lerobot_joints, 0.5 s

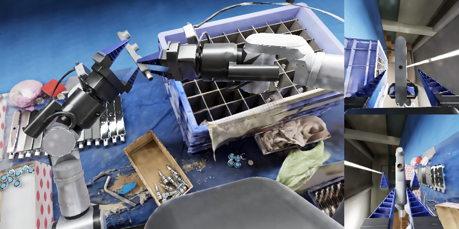R joints 71 -145 -79 -103 -38 -20 57, 495 5 333, 47 86 -19, 3 -24 -97, 29. L joints -36 14 8 -103 80 48 40, 536 25 333, 64 -75 18, -1 22 98, 90. Camera 143 15 744, 42 -11 -90, -25 -97 0
{"right_j1.pos": 71.5, "right_j2.pos": -144.9, "right_j3.pos": -79.4, "right_j4.pos": -102.5, "right_j5.pos": -37.9, "right_j6.pos": -19.8, "right_j7.pos": 57.2, "right_grip.pos": 28, "left_j1.pos": -36.0, "left_j2.pos": 14.3, "left_j3.pos": 7.8, "left_j4.pos": -102.6, "left_j5.pos": 79.9, "left_j6.pos": 48.3, "left_j7.pos": 39.8, "left_grip.pos": 87}

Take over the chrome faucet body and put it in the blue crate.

{"right_j1.pos": 66.4, "right_j2.pos": -140.3, "right_j3.pos": -73.2, "right_j4.pos": -98.0, "right_j5.pos": -17.4, "right_j6.pos": -28.1, "right_j7.pos": 52.5, "right_grip.pos": 0, "left_j1.pos": -35.9, "left_j2.pos": 14.6, "left_j3.pos": 7.9, "left_j4.pos": -102.4, "left_j5.pos": 79.9, "left_j6.pos": 48.4, "left_j7.pos": 39.8, "left_grip.pos": 87}
